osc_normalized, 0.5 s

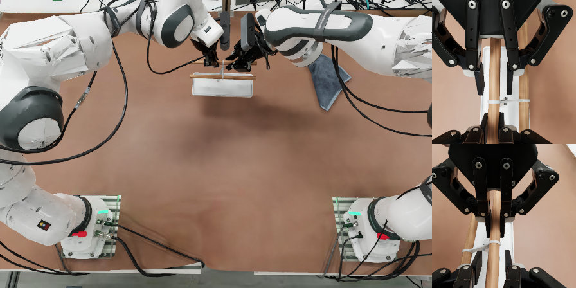R 518 -7 241, 1 72 -70, 100 -2 0, 32. L 521 43 241, -1 -29 -96, -100 3 0, 15. Camera -54 27 1029, 32 2 -95, 1 -100 -1

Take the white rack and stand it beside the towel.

[-0.002, 0.001, 0.001, -0.001, 0.002, -0.004, 0.99, 0.005, -0.004, -0.002, 0.000, 0.000, 0.000, 1.00]
